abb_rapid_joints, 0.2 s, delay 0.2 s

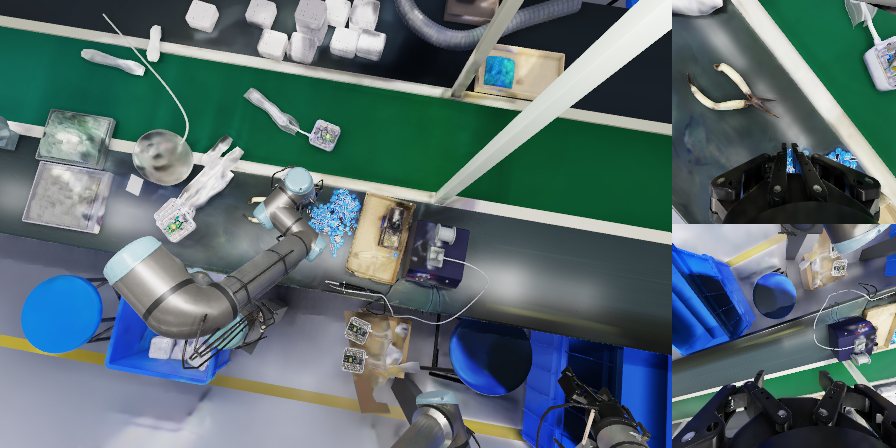R joints 45 -127 111 -95 -70 -42, 374 -442 428, 48 1 -87, -1 100 1, 88. L joints 75 -81 125 -134 -90 94, 467 401 58, 0 0 -100, 95 -32 0, 11. Camera 271 163 1338, 14 9 -99, 50 -87 0
T_ROB_R: MoveAbsJ [44.6,-126.9,111.2,-95.2,-69.7,-41.7], vmax, fine, tool0;
T_ROB_R: g_MoveTo 87.5;
T_ROB_L: MoveAbsJ [75.0,-80.8,125.3,-134.4,-89.7,94.0], vmax, fine, tool0;
T_ROB_L: g_MoveTo 10.6;

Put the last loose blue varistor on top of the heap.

T_ROB_R: g_MoveTo 87.6;
T_ROB_L: MoveAbsJ [65.6,-71.2,118.3,-137.0,-89.8,84.6], vmax, fine, tool0;
T_ROB_L: g_MoveTo 0.1;
